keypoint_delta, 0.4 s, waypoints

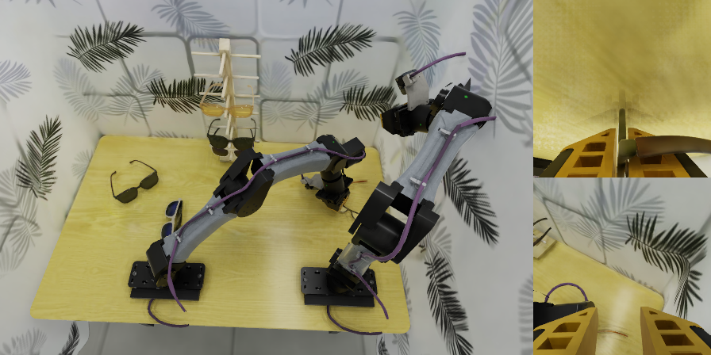R 297 558 515, -35 62 70, 90 0 44, 26. L 215 849 409, 29 92 -27, 65 2 76, 4. Camera 871, 0 86 52, 100 0 0

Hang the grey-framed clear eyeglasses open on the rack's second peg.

R500500500496500498504500502 L494451492499498497505499504
